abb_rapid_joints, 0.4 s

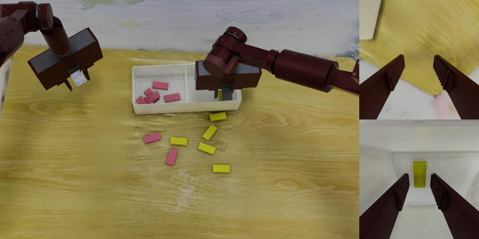R joints 8 95 -34 -62 -65 -65 54, 567 -118 27, 0 0 -100, -9 100 0, 32. L joints 150 -94 -85 -74 -8 -47 -32, 552 272 112, 0 1 -100, -59 80 0, 45. Camera 67 -14 1143, 35 1 -94, 3 -100 0
T_ROB_R: MoveAbsJ [7.5,95.0,-33.5,-61.8,-65.0,-64.8,53.8], vmax, fine, tool0;
T_ROB_R: g_MoveTo 32.4;
T_ROB_L: MoveAbsJ [149.8,-94.1,-85.4,-73.6,-7.9,-46.9,-32.2], vmax, fine, tool0;
T_ROB_L: g_MoveTo 45.3;

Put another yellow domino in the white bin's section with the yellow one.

T_ROB_R: MoveAbsJ [14.6,92.9,-31.3,-67.5,-62.3,-67.6,53.9], vmax, fine, tool0;
T_ROB_R: g_MoveTo 32.2;
T_ROB_L: g_MoveTo 44.9;
